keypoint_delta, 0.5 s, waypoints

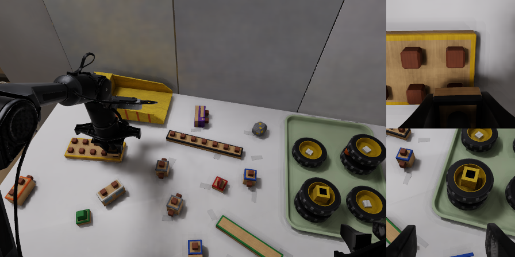R 275 471 163, -7 69 72, 100 1 8, 50. L -214 646 448, -1 100 -2, 100 0 -8, 31. Camera 693, 0 78 62, 100 0 0

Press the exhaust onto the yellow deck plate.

R500505498496504495505503497 L500506500469500503530500499
